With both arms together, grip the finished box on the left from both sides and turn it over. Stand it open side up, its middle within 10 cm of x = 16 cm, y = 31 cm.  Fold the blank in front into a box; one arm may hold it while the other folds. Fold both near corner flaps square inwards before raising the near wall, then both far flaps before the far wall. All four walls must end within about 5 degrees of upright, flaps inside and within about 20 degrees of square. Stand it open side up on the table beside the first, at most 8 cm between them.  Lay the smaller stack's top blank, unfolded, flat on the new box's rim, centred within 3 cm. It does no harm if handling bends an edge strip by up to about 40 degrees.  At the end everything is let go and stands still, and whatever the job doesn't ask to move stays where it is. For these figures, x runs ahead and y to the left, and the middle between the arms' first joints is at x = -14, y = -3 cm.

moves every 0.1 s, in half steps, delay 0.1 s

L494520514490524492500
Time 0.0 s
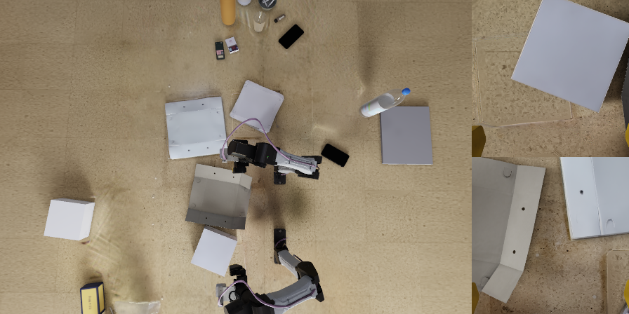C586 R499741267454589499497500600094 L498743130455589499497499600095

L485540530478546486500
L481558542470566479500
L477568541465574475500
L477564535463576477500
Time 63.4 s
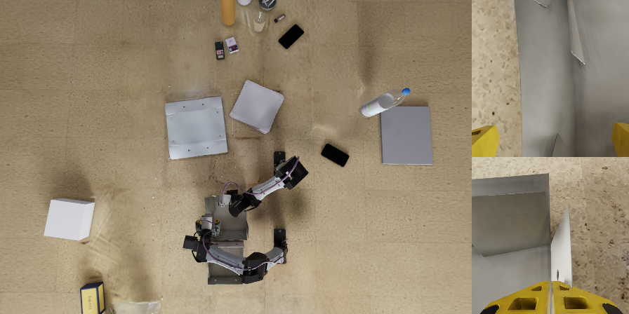C586 R482798214426568499499500600001 L466802182501588548600499499066

R498506504 L506496484492496498490
R498502504 L506496484492496498500
L504494484494496500500
L504494484494496500500
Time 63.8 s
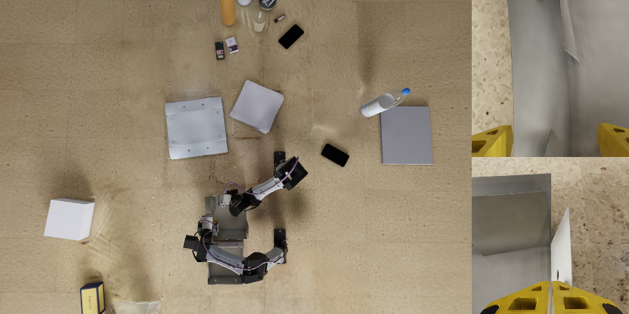C586 R482798214425567500499499600001 L467802182502588547600498499057

L504492484494496500500
L500490488494498500500
L500490492
L500494496
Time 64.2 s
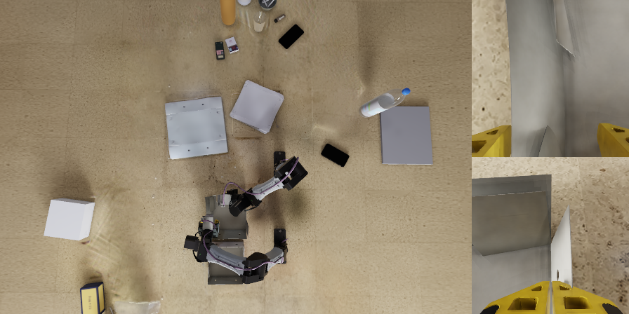C586 R482798214425566501499498600001 L468802181503589545600497500057

L496494498
L494492500
L494492502
L494494502
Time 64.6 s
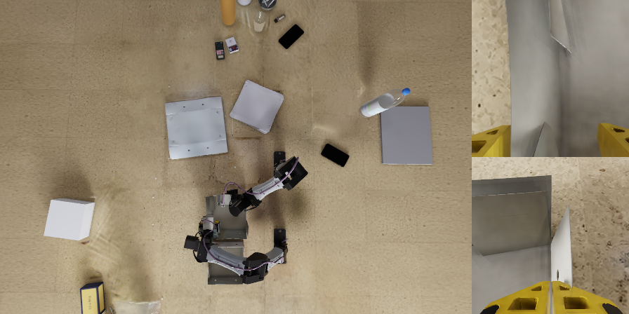C586 R482798214425566501499498600001 L468802181503590544600497500057

L496496502
hold
hold
R500502500500500498519 L500500502502500502477
R498502500498500500519 L502502502502500502477
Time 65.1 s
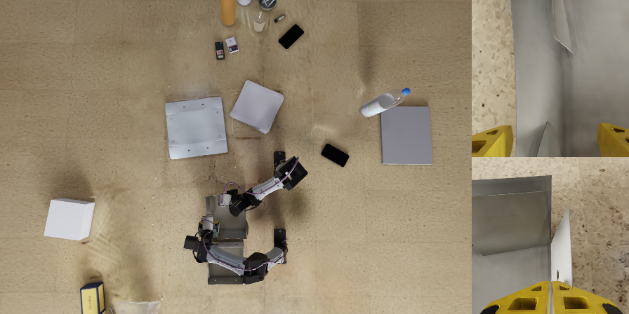C586 R482798214425566501499498600005 L467801181502590544600497500046

R498502498498500500518 L504502502502500502470
R500502498500500500505 L508508502500500500481
R500506500 L512514502500500498474
R500508500 L512518502500500496483
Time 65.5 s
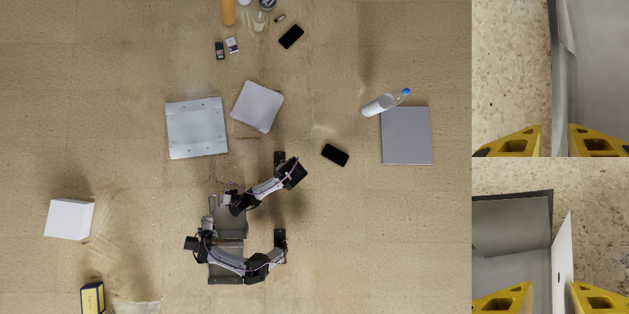C586 R482798214425566501499498600023 L467800181500589545600500500004

R502508500 L510516500
R502506500 L510516500
R502504500 L510516498
L510514498
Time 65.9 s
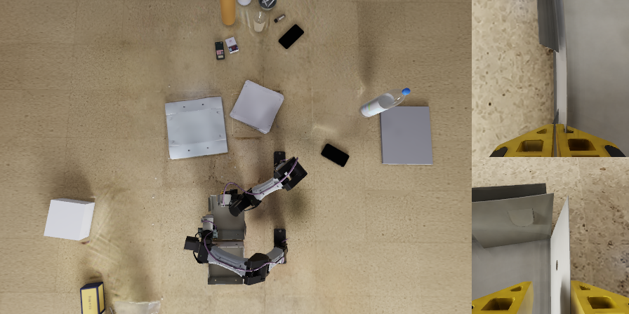C586 R482799214425566501500498600023 L467800181500589545600500501001

L514512498500500492525
L516512498498502490525
L522490493502504488527
L524470489506506488511
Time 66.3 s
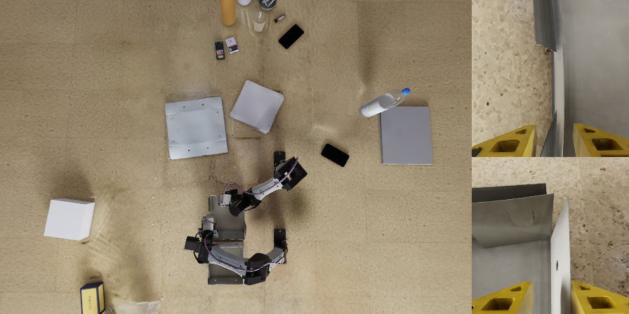C586 R482799214425566501500498600023 L468800181501590544600498500029

R502502500500500498487 L505436466520498492514
R500500500500500498487 L483406444532488499509
R500500500500500498482 L491426438514450494508
R502502500500500498489 L511456446492418486500
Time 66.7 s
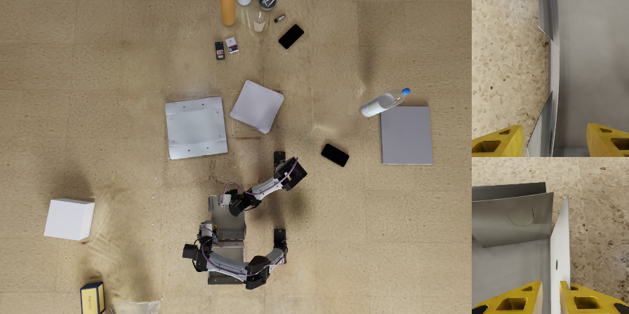C586 R482799214425566501500498600001 L466791171498586551599496510044

R502500500 L547484469479404476505
R502498500 L555498477473398469500
L555510471471396467505
L553512465467392467500
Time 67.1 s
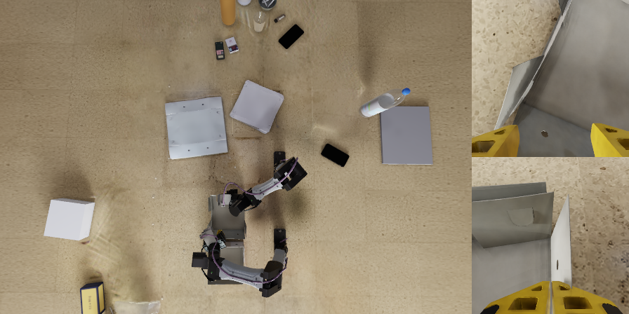C586 R482799214425566501500498600001 L478787168490592538583486554050

L555512463465392469506
L557510463465392469500
L563510461465392469505
L567510460465392467500
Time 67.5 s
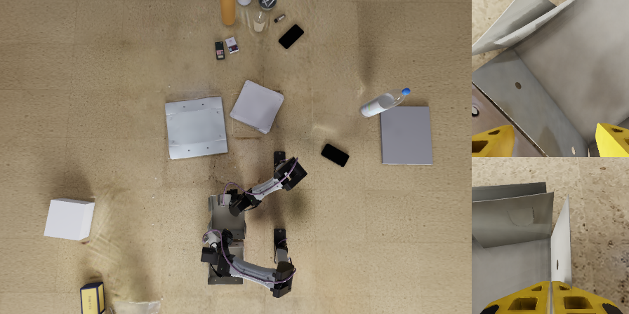C586 R482799214425566501500498600001 L487787164490598519545488589056

L559510465467400471505
L547508471469408477500
L522546483480442490500
L504582494488474498500
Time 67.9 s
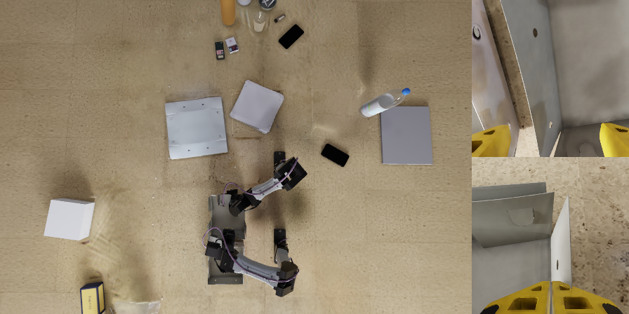C586 R482799214425567501500498600001 L493788162496600504502496600060

L504592496492492498487
L502576498492498498487
L496548506494498498475
L498532510492500496481
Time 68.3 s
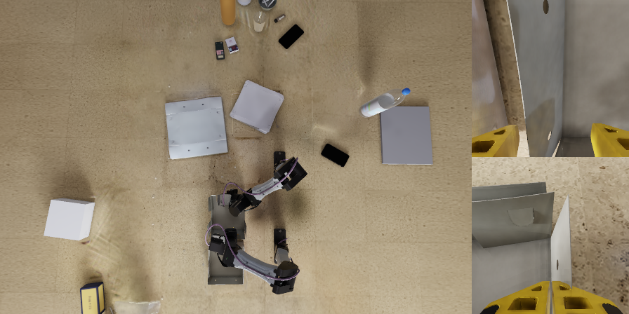C586 R482799214426567501500498600001 L496798162498600503498497600040

L498524508492500494472
L500522504492502494481
L498518498492500494478
L496514496492500496487
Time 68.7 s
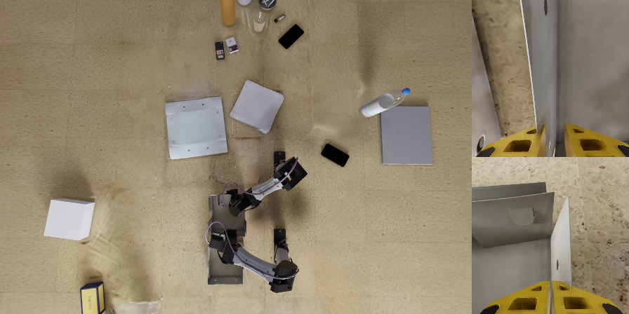C586 R482799214426567501500498600001 L496799164499600503499497600002

L494512496494502496500
L494512494494500496500
L494512494494500498500
L494512494494500496500
L494514494494500496499
L494514494494500496499
L494512494494500498499
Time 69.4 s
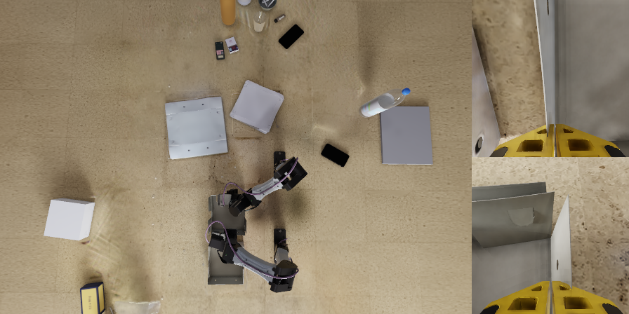C586 R482799214426567501500498600001 L496799165500600503500497600001

L496512494494500498499
L498512494494500498499
L498512492494500498499
L498512492494498498499
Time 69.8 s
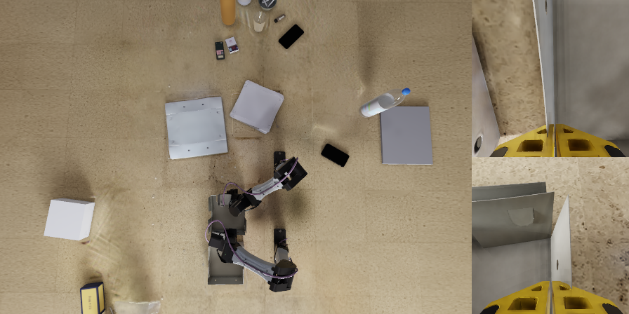C586 R482799214426567501500498600001 L496799165500600502500498600001

L498512492
L498512492
R498500500500500500521 L498512492494500500521
R498498500500500500521 L498512492494498500521
R498498500500500502515 L500510494496500500515
R494494500
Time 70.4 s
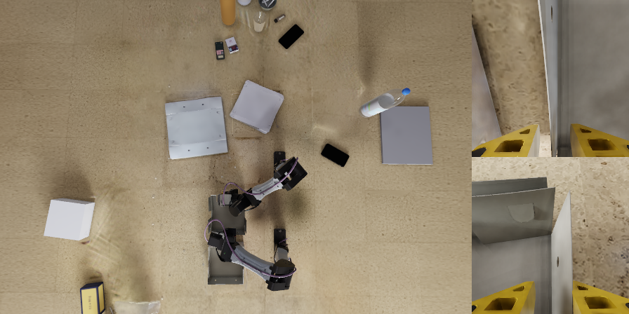C586 R482800214427568501499498600021 L495801164500600499499501600020

R494494500 L506498500
R494494500 L506498502
R496496502500502502521 L508496500502500498519
R500500504502502500521 L510496500502500496519
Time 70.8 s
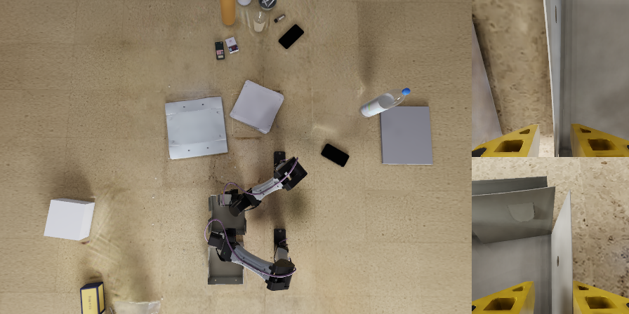C586 R482800214427568501499498600031 L496802164500600499499501600029

R504488508504502498517 L516478498500500494514
R510478512506502494506 L522460497500500492505
R512448512508500492500 L522430497500500492500
R512422510508498490500 L514402498500500496500
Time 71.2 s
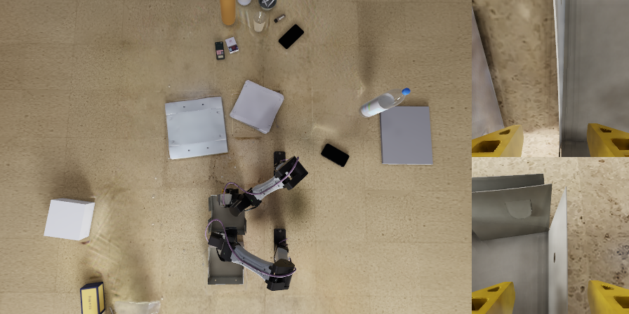C586 R483798215428569502499496600047 L498800163505600497500503600043

R517436562514506478500 L508382502502502500500
R523466619523514463500 L510376500502504500500
R528498667531522451495 L486388496504512502506
R530506681533524445500 L462398489508520506506
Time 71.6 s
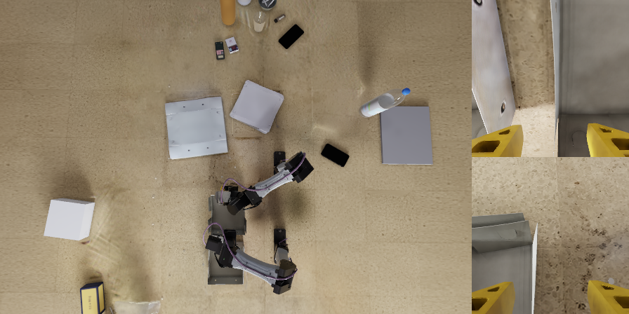C586 R483786228434574511507491599045 L495783164501600499500501600045

R530502671531522447495 L462410487512540514508
R528492665529520449500 L476428489516554518506
R526496663529520449500 L504434496517570522510
R526506663527520449500 L514420500521576530507
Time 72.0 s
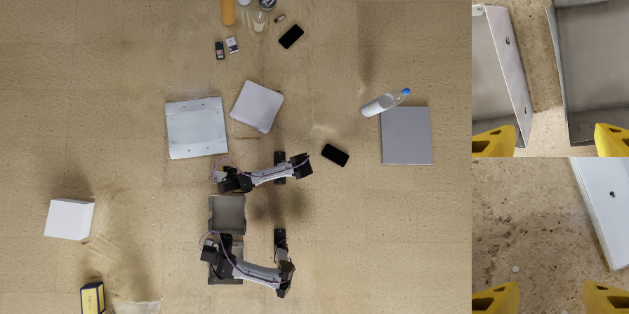C586 R483782256454583531521476595041 L489772161493600504520498598056

R528518661527522447494 L522402502525580541510
R530520661527522449494 L526402505527582543507
R530522659529522451494 L530410507527584541511
R530524661529522453500 L530418511527586537507
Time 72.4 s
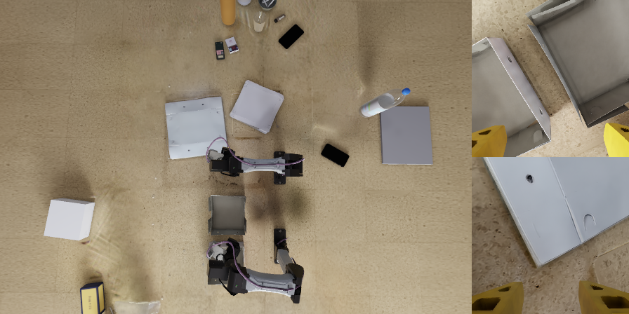C586 R485784283478586546528461587034 L493758158478596519553495585069

R536534657529522455500 L526418509525580539510
R538540657527524455500 L520410506525572541507
R543548651527524455495 L512426506519546532500
R543552651527524457495 L506446508511524522500
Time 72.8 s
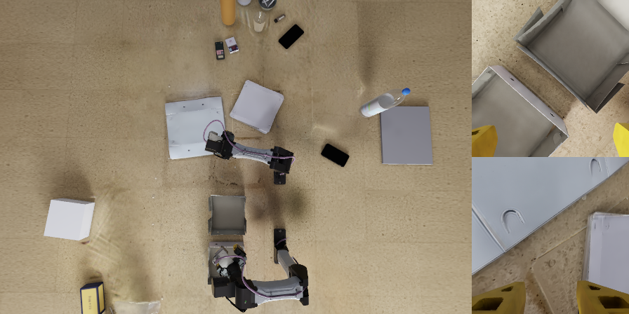C586 R490790307502582557531445578031 L495749156473590534575497566078

R545558645523524459495 L506468514508512514500
R543562641517524460500 L504474512508508510500
R530542595513516472500 L504474512508506510500
R517520550508508482500 L502474512508506510500
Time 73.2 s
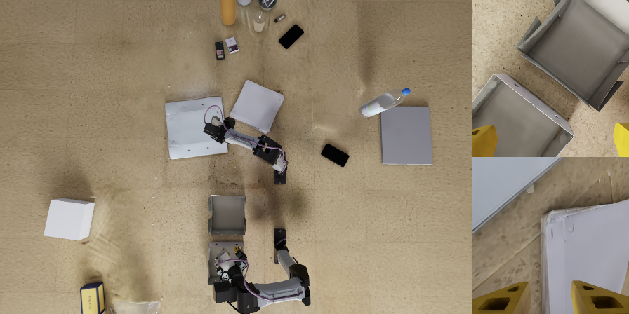C586 R495800329524575562531434568026 L495748156473590535577498563078

R512502516506502488500 L502474512508506510500
R504500506504500490500 L502474512508506510500
R506502504502500490500 L502476510508504510500
R506504502500500492500 L502480506506504508500
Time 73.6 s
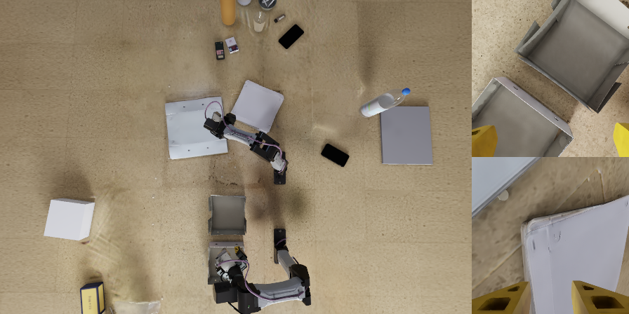C586 R496799331525573563531432566026 L495747157472588538579499562078

R508508500500500490500 L500490502
R510510498498500492500
R508508498498500494500
R504502498 L498504500
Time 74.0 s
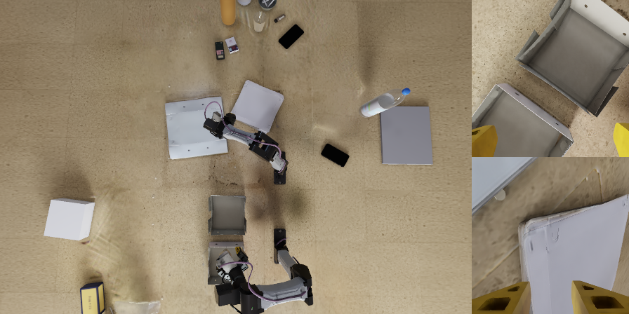C586 R496800331528572563528431566026 L496745157470587540580500561078

L498504500
L498504498
L498504498
hold
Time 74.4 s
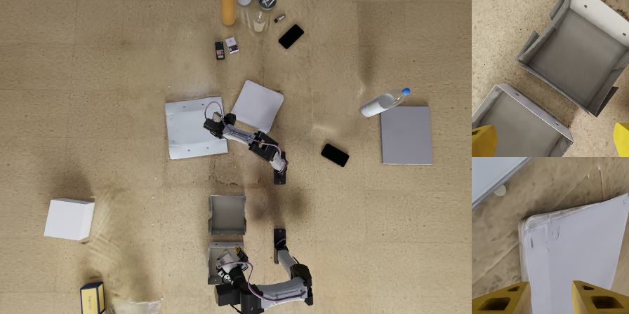C586 R497800331528572563528431566026 L495745157470587540580500561078

hold
L498504500
L498504500
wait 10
R516506490492540514507
R530512483481578528507
R530514487477600537511
R536518489475608539507
R534518489473608539510
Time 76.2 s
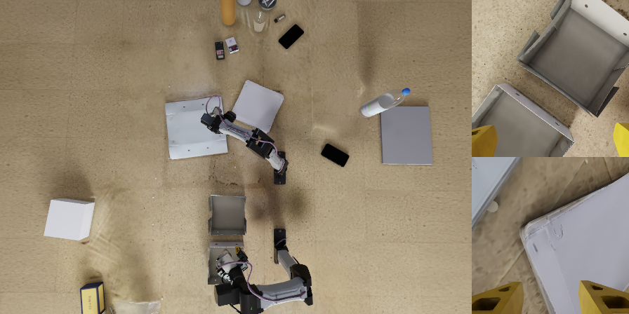C586 R496800333535581547562443553039 L495745157470587540579500561079

R526516487473606539507
R520514486473604539511
R514514486473604541507
R510514488473602541510
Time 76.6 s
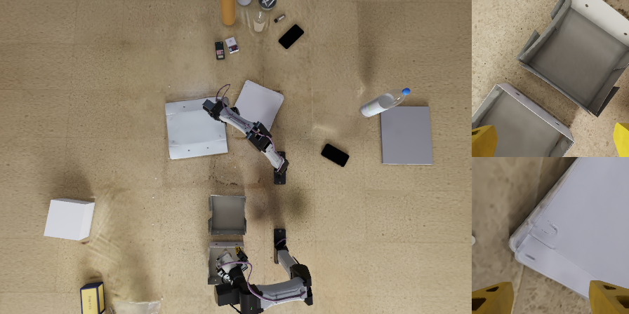C586 R498801336532592522592464517052 L495745157470587539579500561079

R506514492473602541507
R506512500473598541511
R508510506475592539507
R510516502481560526500
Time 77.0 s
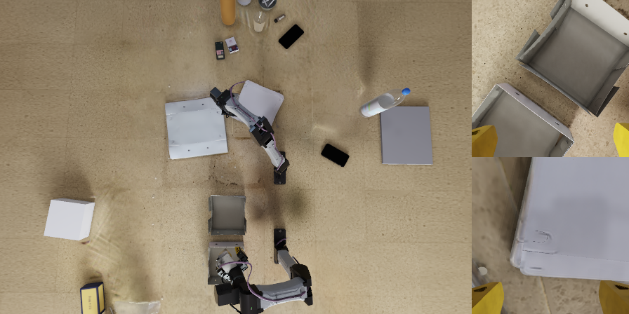C586 R500802339516599501595484473065 L495745157470587539579500561079

R506522500490530512500
R502528494494510504500
R500534486492504500500
R502530486492502498500
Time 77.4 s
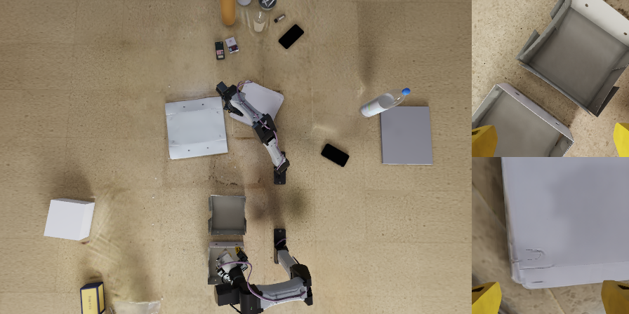C586 R502804341512599497592488462065 L495745157470587539579500561079

R500522488494502500500
R500518488494502500500
R502516486494502500500
R502514486494502500500
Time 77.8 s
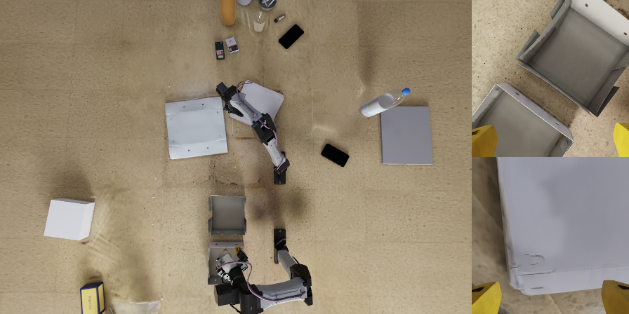C586 R502805341512599497592488462065 L495745157470587539579500561079

R502514486494502500500
R500508490
R498504494
R498502496
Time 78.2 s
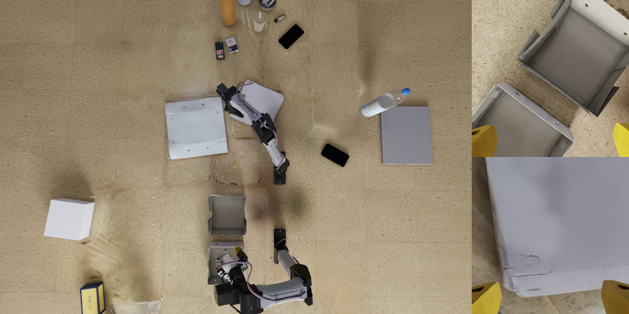C586 R502807340512599494591487461065 L495745157470587539579500561079

hold
hold
hold
hold
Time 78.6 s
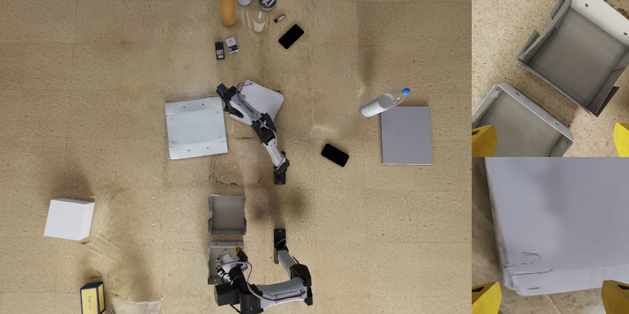C586 R502807339512599494591487461065 L495745157470587539579500561079

hold
R504506500
R504512500
R504512500
R502508502
R500508504
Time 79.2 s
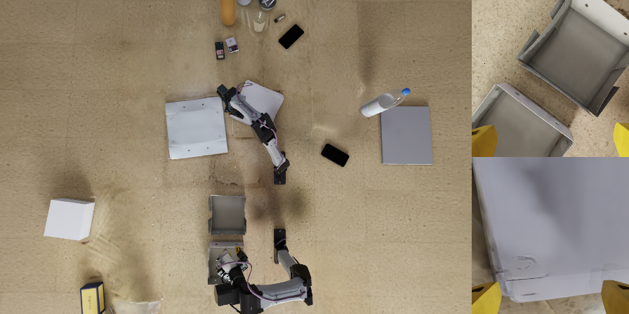C586 R502809338512599493591486461065 L495745157470587539579500561079

R500508504
R500500500500500500500
hold
R500498500
hold
R500502500
R502504500502500500500
R506504498
R510504494
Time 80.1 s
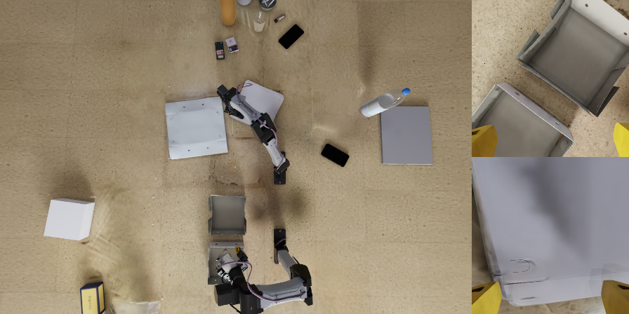C586 R502810338512599493591486461065 L495745157470587539579500561079

R514504488502494500500
R518504482500490498500
R525502475498486496500
R531502465496482494500
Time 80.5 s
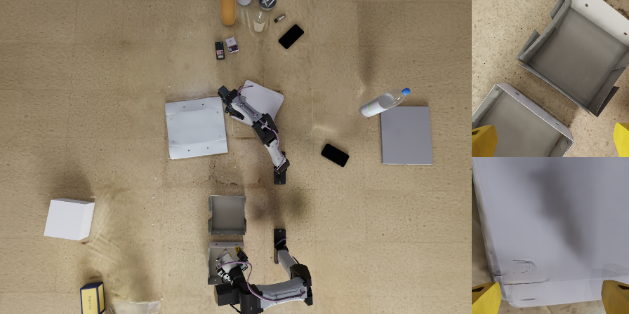C586 R503810338509600497592491462065 L495745157470587539579500561079

R537500455492478492500
R541500451492476490500
R543500451492476490500
R545500451492476490500
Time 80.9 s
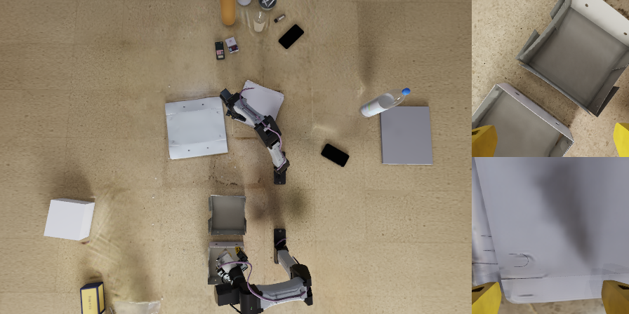C586 R506810334508600498595492469065 L495745157470587539579500561079

R545500453492476490500
R545500455494476490500
R537500465494482490500
R529496477496488492500
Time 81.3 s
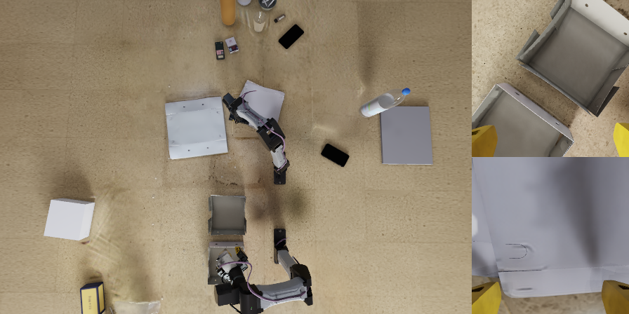C586 R510811327511599496597489478065 L495745157470587539579500561079

R516488494500492496500
R516490494500494496500
R514490496500496496500
R514490496
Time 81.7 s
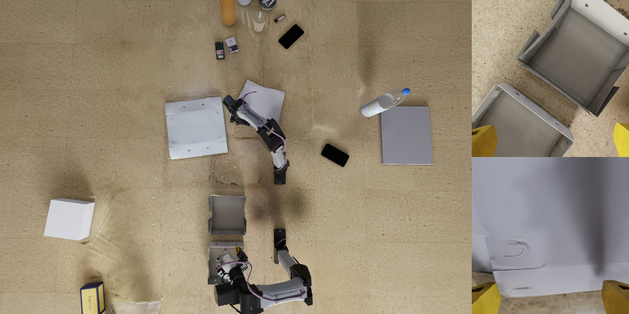C586 R511811327511599496597488480065 L495745157470587539579500561079

R512490498
R510490498
R506490500
R500488504
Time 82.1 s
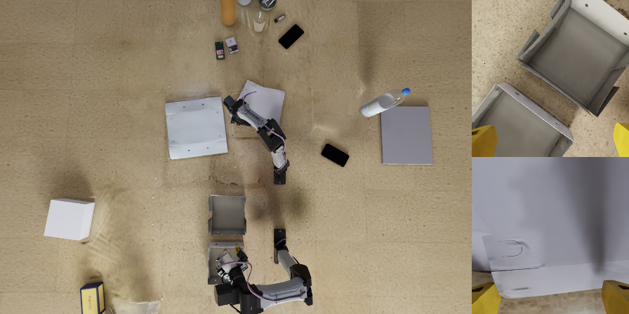C586 R513811326514599495597485482065 L495745157470587539579500561079

R498490506
R496492506
R494496506
R494498504
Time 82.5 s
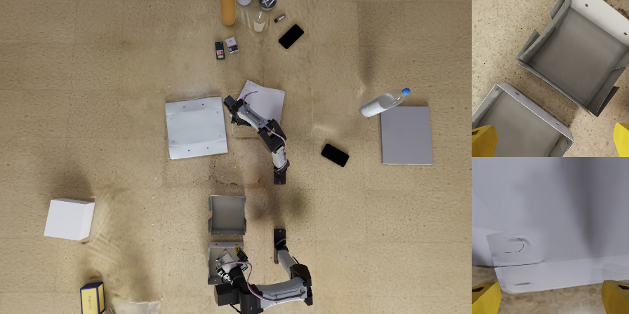C586 R513810326514599496597486482065 L495745157470587539579500561079

R496498504
R496498504
R496498504
R496498504
R496498504
R496498504
R496500504
R496500504
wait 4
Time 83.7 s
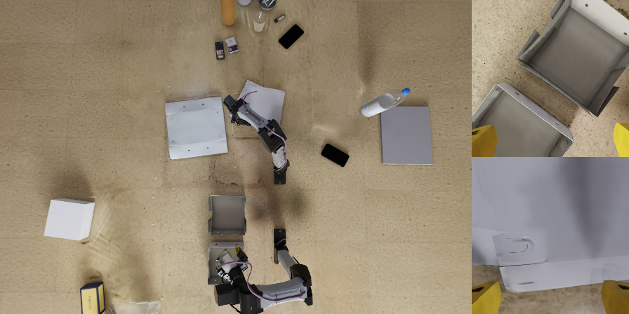C586 R512810326513599497597486482065 L495745157470587539579500561079

R494484500
R488468498
R496468502508468486495
R508476502517436468495
R512486494521416458492
